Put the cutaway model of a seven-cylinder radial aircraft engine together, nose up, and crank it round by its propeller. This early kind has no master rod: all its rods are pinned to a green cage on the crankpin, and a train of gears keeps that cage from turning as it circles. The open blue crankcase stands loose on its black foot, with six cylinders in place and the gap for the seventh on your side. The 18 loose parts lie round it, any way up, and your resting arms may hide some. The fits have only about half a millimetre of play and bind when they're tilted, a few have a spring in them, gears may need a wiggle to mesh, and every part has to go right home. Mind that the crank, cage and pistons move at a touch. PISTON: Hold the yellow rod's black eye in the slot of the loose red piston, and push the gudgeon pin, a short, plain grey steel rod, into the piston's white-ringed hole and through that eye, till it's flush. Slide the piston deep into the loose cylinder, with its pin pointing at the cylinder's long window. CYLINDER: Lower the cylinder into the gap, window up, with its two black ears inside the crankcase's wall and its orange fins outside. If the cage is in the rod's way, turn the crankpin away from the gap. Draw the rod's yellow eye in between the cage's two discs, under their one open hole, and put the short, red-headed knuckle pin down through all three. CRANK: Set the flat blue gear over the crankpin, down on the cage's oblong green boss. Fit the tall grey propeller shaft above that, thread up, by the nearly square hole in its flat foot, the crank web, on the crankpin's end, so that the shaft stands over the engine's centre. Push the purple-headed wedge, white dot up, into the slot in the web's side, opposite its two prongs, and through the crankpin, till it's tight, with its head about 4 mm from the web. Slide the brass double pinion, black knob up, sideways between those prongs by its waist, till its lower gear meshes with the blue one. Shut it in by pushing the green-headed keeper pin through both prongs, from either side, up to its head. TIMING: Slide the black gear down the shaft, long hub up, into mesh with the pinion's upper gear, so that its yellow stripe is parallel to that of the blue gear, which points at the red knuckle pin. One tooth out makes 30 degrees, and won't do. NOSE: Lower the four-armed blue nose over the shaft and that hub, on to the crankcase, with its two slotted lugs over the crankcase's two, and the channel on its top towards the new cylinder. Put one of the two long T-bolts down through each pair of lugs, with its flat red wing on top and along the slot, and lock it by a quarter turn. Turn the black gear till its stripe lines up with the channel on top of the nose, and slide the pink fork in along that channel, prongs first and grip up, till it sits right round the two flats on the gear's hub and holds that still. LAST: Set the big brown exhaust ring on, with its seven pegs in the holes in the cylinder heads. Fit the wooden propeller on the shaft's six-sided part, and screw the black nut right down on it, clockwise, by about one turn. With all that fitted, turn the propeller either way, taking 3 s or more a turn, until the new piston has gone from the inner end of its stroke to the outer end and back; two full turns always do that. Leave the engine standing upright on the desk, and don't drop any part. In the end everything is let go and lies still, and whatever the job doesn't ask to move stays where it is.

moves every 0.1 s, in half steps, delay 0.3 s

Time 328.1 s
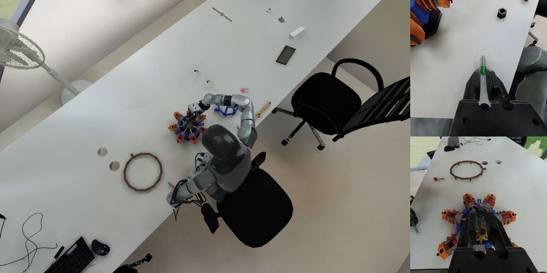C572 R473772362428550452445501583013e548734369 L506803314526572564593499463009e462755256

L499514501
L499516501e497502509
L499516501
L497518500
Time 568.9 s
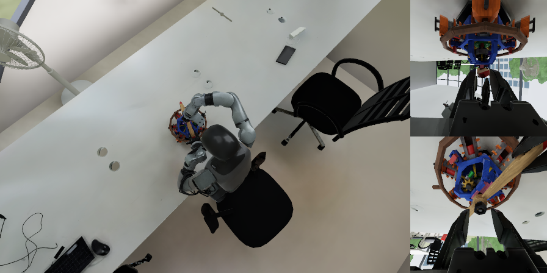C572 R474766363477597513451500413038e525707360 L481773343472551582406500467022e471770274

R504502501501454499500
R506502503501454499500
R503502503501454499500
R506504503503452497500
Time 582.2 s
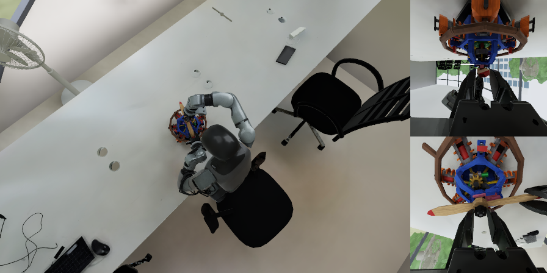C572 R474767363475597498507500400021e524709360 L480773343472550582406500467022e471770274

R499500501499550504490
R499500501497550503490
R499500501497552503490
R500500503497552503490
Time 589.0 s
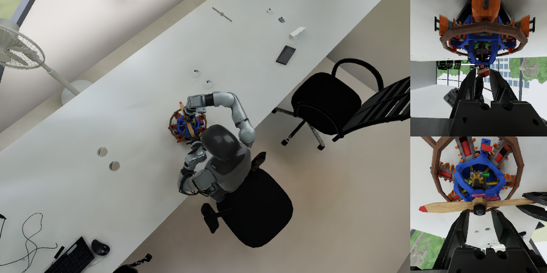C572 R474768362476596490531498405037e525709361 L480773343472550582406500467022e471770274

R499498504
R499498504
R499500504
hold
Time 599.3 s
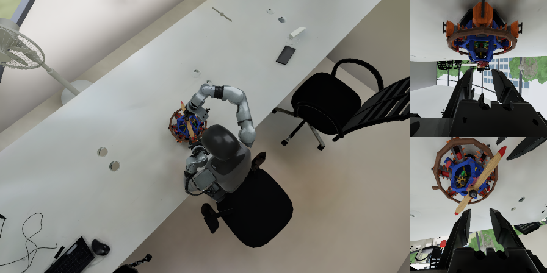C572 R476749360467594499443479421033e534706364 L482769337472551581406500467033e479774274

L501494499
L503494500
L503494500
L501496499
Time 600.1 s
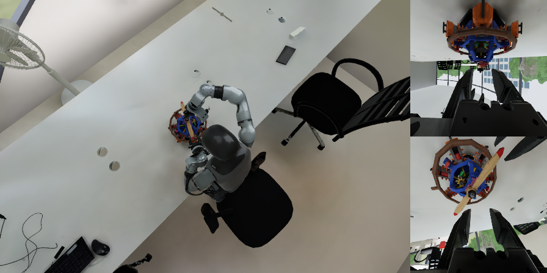C572 R476749360467594498443478421033e534706364 L482769336472551581406500467033e479774274

L506494500
L503496500
L503496500
L501496499
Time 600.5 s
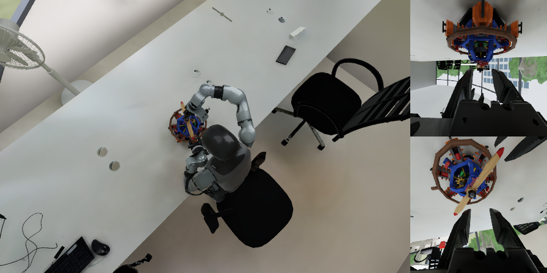C572 R476749360467594498443478421033e534706364 L482769337472551581406500467033e479774274

L501496499
L501496499
L501496499
L500494500e492496500
L500494500e489496500
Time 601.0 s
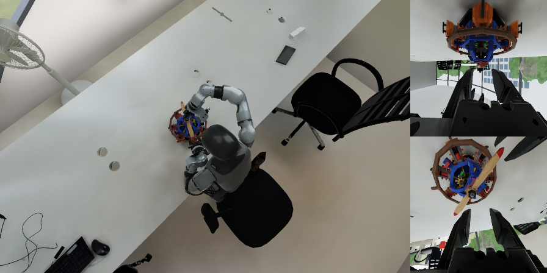C572 R476749360467594498443478421033e534706364 L482769336472551581406500467033e479774274

L504494501
L506494500
L504496498
L501496499
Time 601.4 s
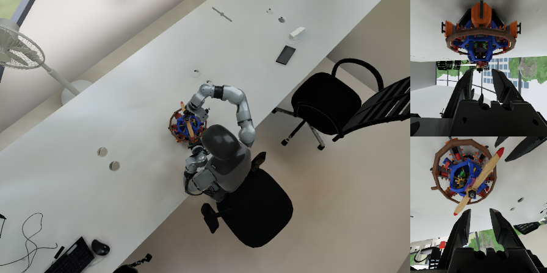C572 R476749360467594498443478421033e534706364 L482769337472551581406500467033e478774274

L499494499e492496500
L500494500
L501494499
L503494500
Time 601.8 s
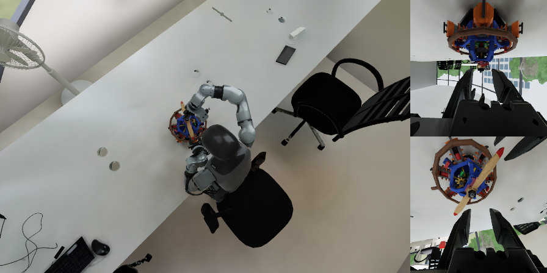C572 R476749360467594498443478421033e534706364 L482769337472551581405500467033e479774274

L503494500
L503496500
L503496500
R507514496507508501500 L481488493500500489500
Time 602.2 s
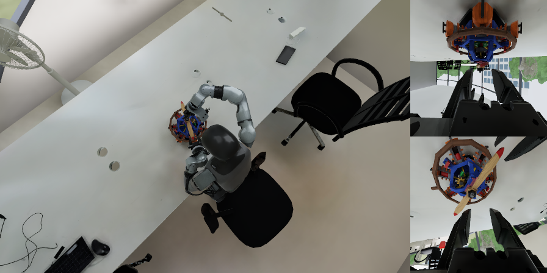C572 R476749360467594498443478421033e534706364 L482769336472551581406500467033e478773274

R517528491514516502500 L460482487497498475500
R522540488521520501500 L440478482496498460500e415444450
R524544487524520501500 L433482480493496452500e425436437
R524544490524522501500 L413490481489490442500
R525544491526524502500 L398500483486486431500
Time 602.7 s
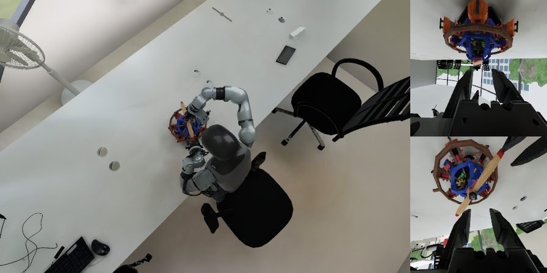C572 R478752358466594505438482424033e537706364 L478766334478553582405508469033e472769270

R522542491523522502500 L364528483476476421500
R521538492523520502500 L345538482474468417500
R514524497517514502483 L351544479478468421500
R508514500511508503483 L357546477481466424500
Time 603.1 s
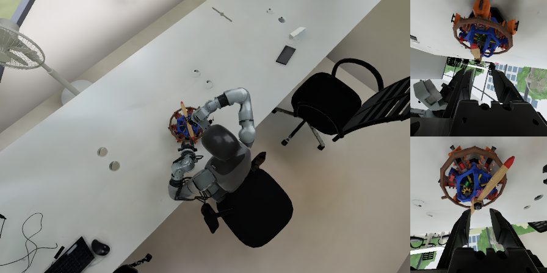C572 R482760355467592521429491431033e538707365 L472761330497558581407528477033e463760261

R508514500511508503474 L366550475483468431500
R511522497513510501482 L372552472481468433500
R508516497510508501494 L398546474485468447500e483474509
R504508501506504503500 L424540475486468459500e490480496
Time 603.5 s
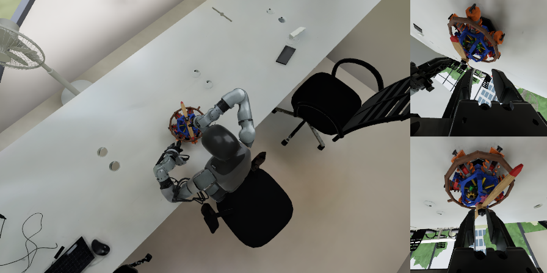C572 R484763354469590531424496436006e536708365 L458765328514563576419552472033e460755260

R502502504 L442532480489468471500
L443524487492468473500
L444522486492470473500
L444520486492470473500
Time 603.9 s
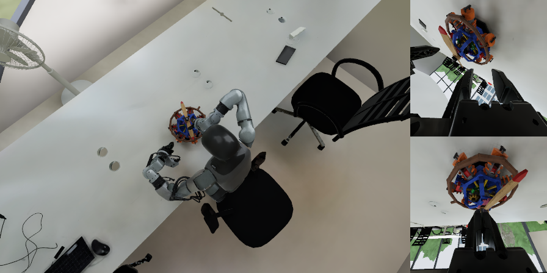C572 R485765354470589535421497439000e534710365 L452768327521564574425559469033e457752261

L447520486494470475500
L454518487494474478500
L460516490495478479500
L467514491495480482500
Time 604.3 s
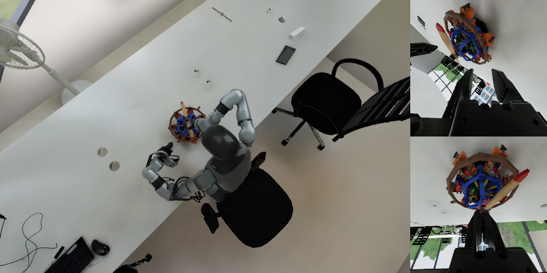C572 R485765354469588536421498438000e534710365 L450769326520565573428561466033e457752261

L474512492497484486500
L480510495497488489500
L486510495497492492500
L491506497500494494500
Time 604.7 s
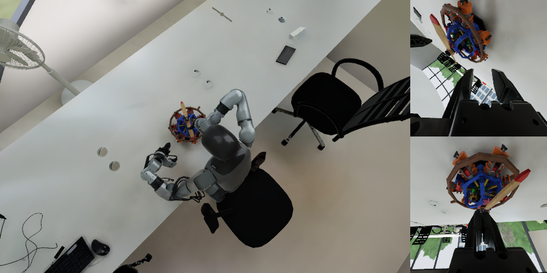C572 R485765354469588536422498438000e534710365 L447770325519565574434564461033e457752261

L496504499
hold
hold
hold
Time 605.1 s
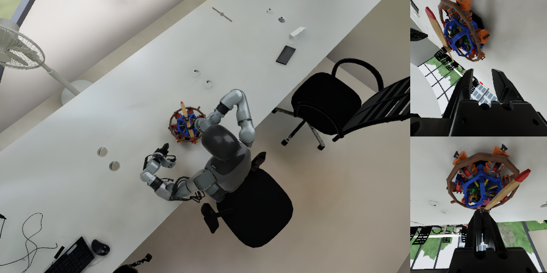C572 R485765354469588536421498438000e534710365 L445771325518564574437566459033e457752261

hold
hold
R501514499
R503526500500498497500
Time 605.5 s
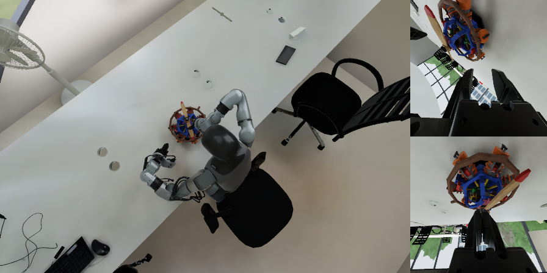C572 R485765354469588536421498438000e534710365 L445771325518564574438566458033e457752261

R501534499
R499534499
R499526499
R499518501
R491508495
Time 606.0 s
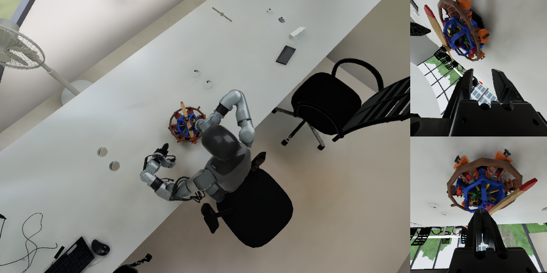C572 R486771354471589535422499437000e533712366 L445771325518564574438566458033e457752261

R484504485e474494489
R477500481e466492484
R476498482
R470500482
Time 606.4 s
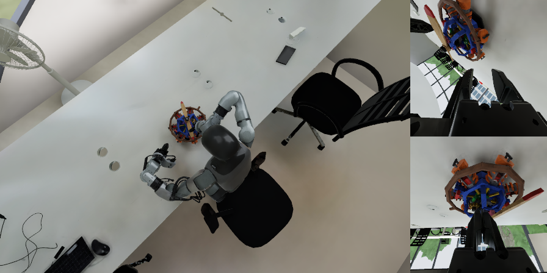C572 R485773353470588535423499436000e531714365 L445771325518564574438566458033e457752261

R464498482
R456494485
R450494491
R446494496
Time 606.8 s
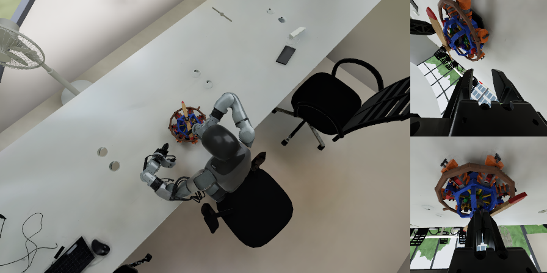C572 R480774349470589535423499436000e525714362 L445771325518564574438566458033e457752261

R446494501
R446492510
R448492514
R450492521
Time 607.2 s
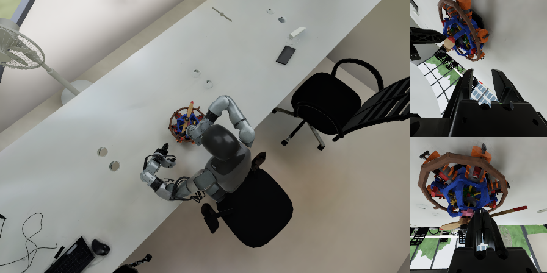C572 R472774348470588536422500437000e520715359 L445771325518564574438566458033e457752261

R452492524
R458490532
R461490538
R469490545
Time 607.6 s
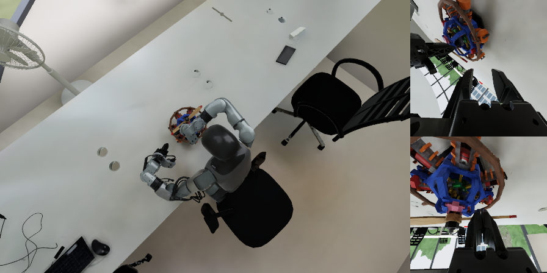C572 R464774351470589536422500437000e516716357 L445771325518564574438566458033e457752261

R476492546
R484492548
R490494548
R498496551
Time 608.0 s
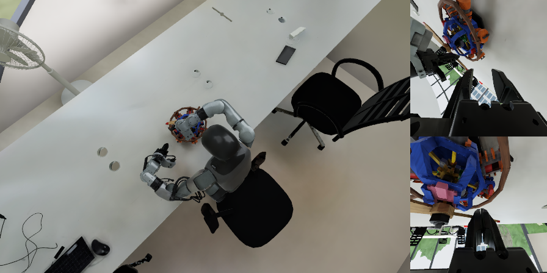C572 R459773358470589536422499437000e515716356 L445771325518564574438566458033e457752261

R506496555
R513496553
R518496550
R527496545
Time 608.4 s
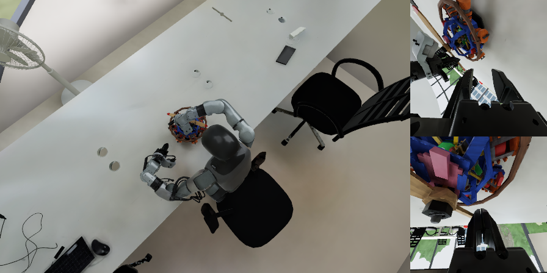C572 R458774366470589535422498437000e516716357 L445771325518564574438566458033e457752261

R532496542
R538496533
R540498525
R543498516
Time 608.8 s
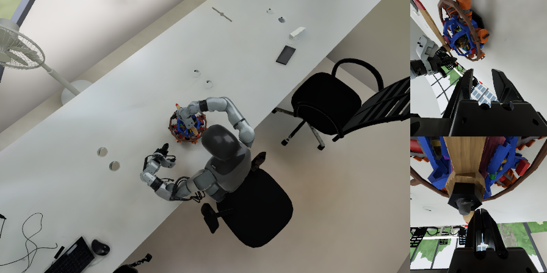C572 R463773374470589535422498438000e520716360 L445771325518564574438566458033e457752261

R544498512
R544498503
R545500496e546502519
R545500488e546504516
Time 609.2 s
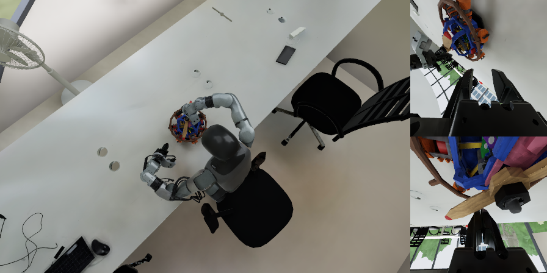C572 R470773379470589535422498438000e528714364 L445771325518564574438566458033e457752261

R541496481
R535492472
R535494467
R532496461
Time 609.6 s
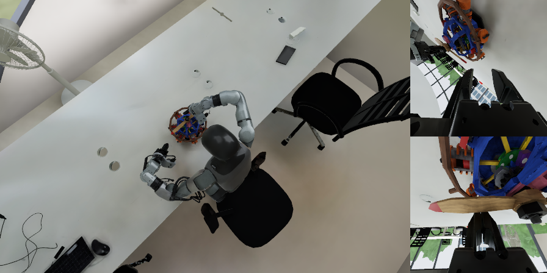C572 R479774378471589535422499438000e536714367 L445771325518564574438566458033e457752261

R529498455
R523498453
R517498450
R510496449
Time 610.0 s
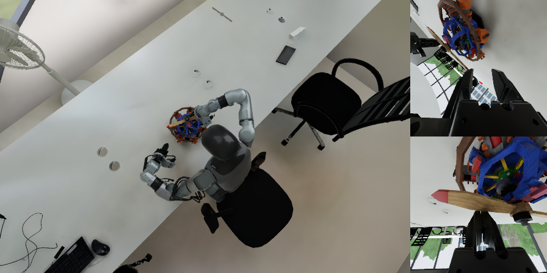C572 R486773373470588536422499438000e541713368 L445771325518564574438566458033e457752261

R506498448
R497498445
R492498445
R485496449
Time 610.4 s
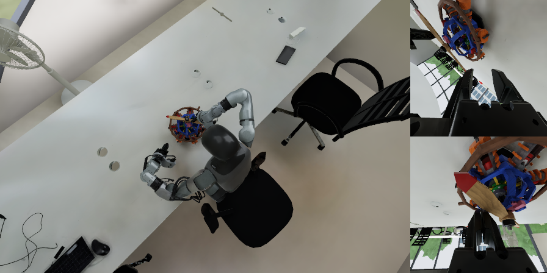C572 R489773365470588536422499438000e541714368 L445771325518564574438566458033e457752261

R480498451
R473498455
R469498460
R464496468
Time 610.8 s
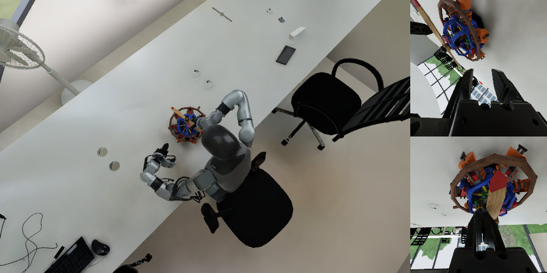C572 R487773357470588536422499437000e535715367 L445771325518564574438566458033e457752261

R458494474
R453492480
R450492486e457484473
R448494494e463482473
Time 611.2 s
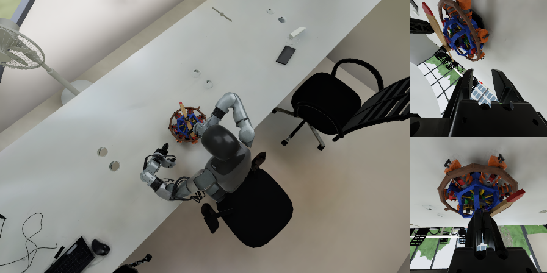C572 R481774350470589535423499436000e527717364 L445771325518564574438566458033e457752261

R448498500
R451500508
R449496513
R452494521
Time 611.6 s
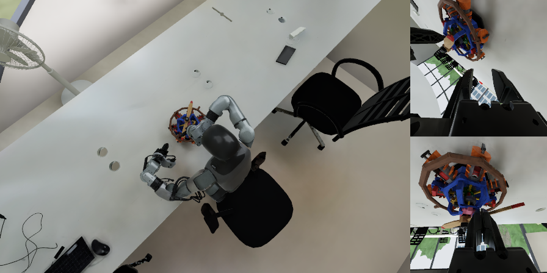C572 R473773348470588536423499437000e520716360 L445771325518564574438566458033e457752261

R452494524
R457492531
R461492535
R468492542
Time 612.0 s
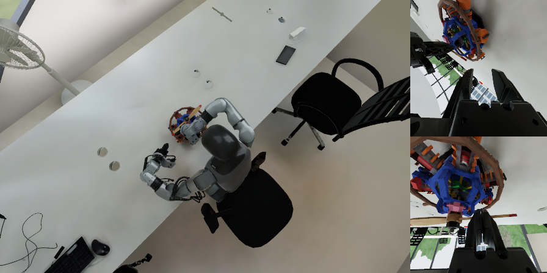C572 R465774351470588536422499437000e517716357 L445771325518564574438566458033e457752261

R471492545
R480492547
R486492550
R496494551
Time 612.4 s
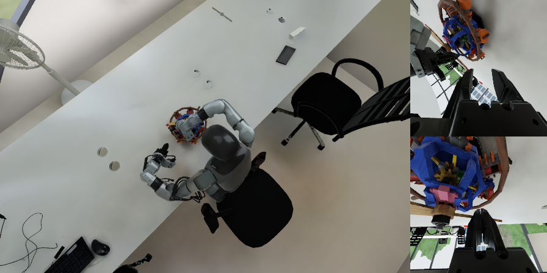C572 R459774357470589536422499437000e515717356 L445771325518564574438566458033e457752261

R501494554
R502494538
R500496520
R499496507
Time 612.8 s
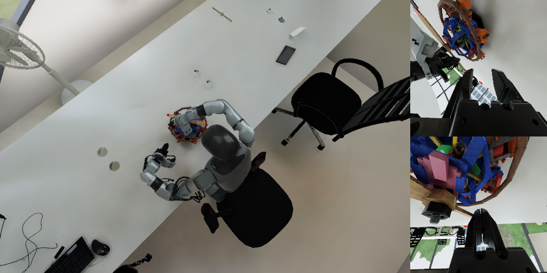C572 R458774365470589535422498437000e515717356 L445771325518564574438566458033e457752261

R500496506
R500496506
R499494504
R499496504
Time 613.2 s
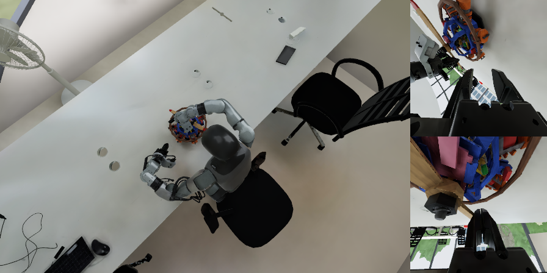C572 R458774367470589535423498437000e516717357 L445771325518564574438566458033e457752261

R500496503
R497496500
R499496499
R499496499
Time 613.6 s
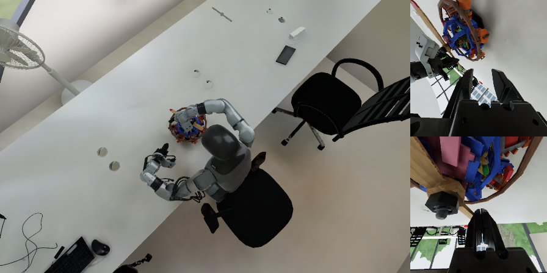C572 R459773367470589535422499437000e516717357 L445771325518564574438566458033e457752261

hold
hold
R506500514
R513500529
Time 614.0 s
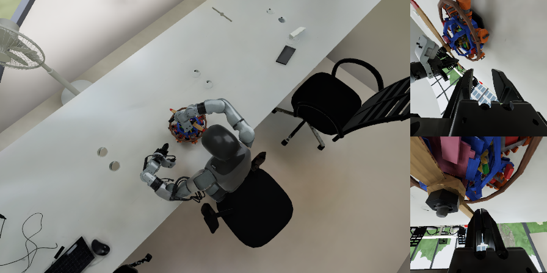C572 R458773368470589535422499437000e516717357 L445771325518564574438566458033e457752261

R525502538
R532504542
R540506536
R543510527
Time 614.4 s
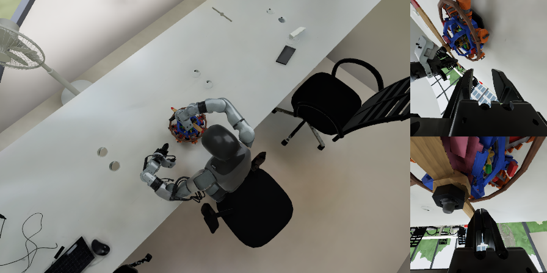C572 R460772371469588535422497437000e519716359 L445771325518564574438566458033e457752261

R546510519
R548510513
R551510504
R551510499
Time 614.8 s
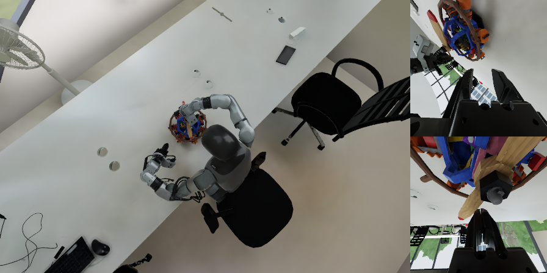C572 R467772378469588536422498438000e525715362 L445771325518564574438566458033e457752261

R549510489
R549510483
R549510475
R546510469e541510512
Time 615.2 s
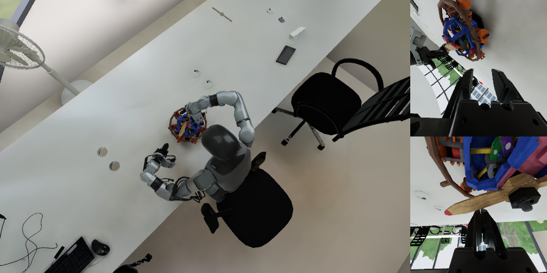C572 R475772379469588536422498438000e533713365 L445771325518564574438566458033e457752261

R542510462e536514509
R534506458
R526500453
R523502450
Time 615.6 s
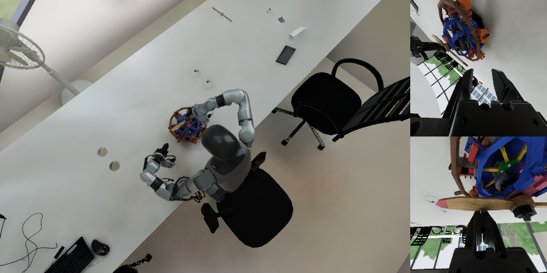C572 R484773376470588536421499439000e539713367 L445771325518564574438566458033e457752261

R516504446
R511504445
R504504443
R500506442
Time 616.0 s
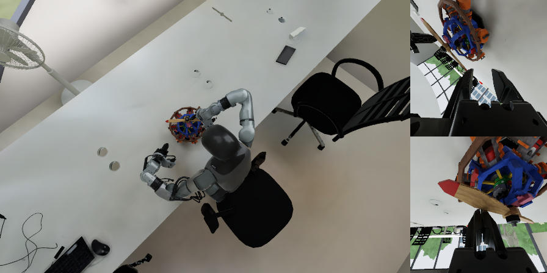C572 R488772369470588536422499438000e542714368 L445771325518564574438566458033e457752261

R492506445
R486504448
R479504452
R475504454
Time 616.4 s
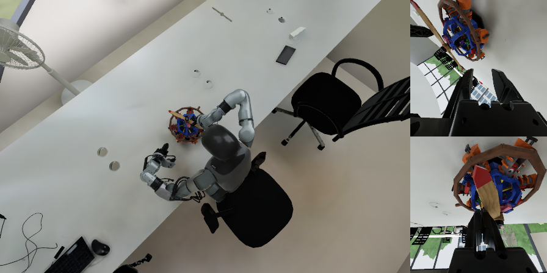C572 R488772360470588536422499438000e538715367 L445771325518564574438566458033e457752261

R468502461
R462500467
R457498476e454490476
R453500480e456486474
